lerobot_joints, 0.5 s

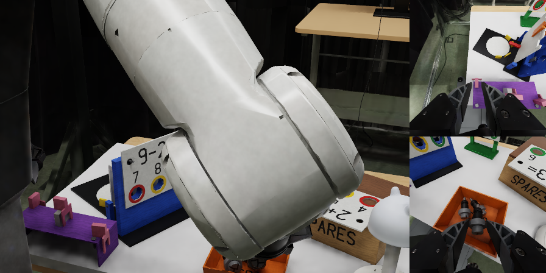R joints -132 -47 93 -104 22 25 15, 254 -315 66, 49 23 -84, 43 -90 0, 34. L joints 60 -33 -1 -124 -91 1 68, 264 150 125, 46 0 -89, 1 -100 0, 20. Camera -434 -465 611, 86 30 -42, 33 -94 0
{"right_j1.pos": -131.7, "right_j2.pos": -47.0, "right_j3.pos": 93.2, "right_j4.pos": -103.9, "right_j5.pos": 22.5, "right_j6.pos": 24.5, "right_j7.pos": 14.9, "right_grip.pos": 43, "left_j1.pos": 60.0, "left_j2.pos": -32.8, "left_j3.pos": -0.7, "left_j4.pos": -123.9, "left_j5.pos": -91.1, "left_j6.pos": 1.1, "left_j7.pos": 67.9, "left_grip.pos": 25}

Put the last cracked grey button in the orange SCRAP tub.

{"right_j1.pos": -130.8, "right_j2.pos": -47.4, "right_j3.pos": 92.1, "right_j4.pos": -102.2, "right_j5.pos": 22.0, "right_j6.pos": 23.8, "right_j7.pos": 15.0, "right_grip.pos": 0, "left_j1.pos": 60.0, "left_j2.pos": -32.8, "left_j3.pos": -0.7, "left_j4.pos": -123.9, "left_j5.pos": -91.1, "left_j6.pos": 1.1, "left_j7.pos": 67.9, "left_grip.pos": 25}
